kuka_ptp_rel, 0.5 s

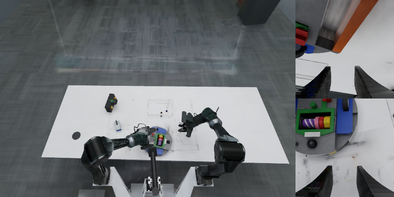R joints -1 89 -50 38 62 -100, 257 -182 119, 0 54 -84, 97 -20 -13, 30. L joints -60 97 -50 46 38 69, 254 55 85, 53 1 -85, -20 97 -12, 30. Camera -110 8 1059, 53 2 -85, 1 -100 -2

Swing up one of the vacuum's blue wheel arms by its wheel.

R: GRIP(30.3)
L: PTP_REL {A1 3.49, A2 4.19, A3 -10.71, A4 -12.82, A5 7.62, A6 -3.44}
L: GRIP(29.9)
